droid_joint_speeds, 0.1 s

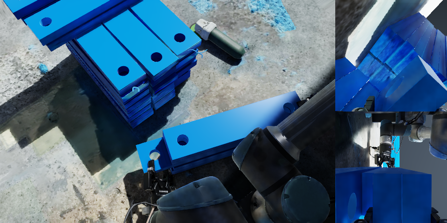R joints 0 -34 89 -56 -73 -90, 213 -623 175, 28 96 -1, 0 1 100, 69. L joints -5 -35 136 -100 23 -134, 343 -100 118, 88 -47 -1, 33 60 73, 66. Camera 121 13 1100, 34 -24 -91, -57 -82 0

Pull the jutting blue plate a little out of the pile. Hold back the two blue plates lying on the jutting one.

[0.00, 0.00, 0.00, 0.00, 0.00, 0.00, 0.68, -0.01, -0.01, -0.02, 0.06, -0.04, 0.01, 0.67]
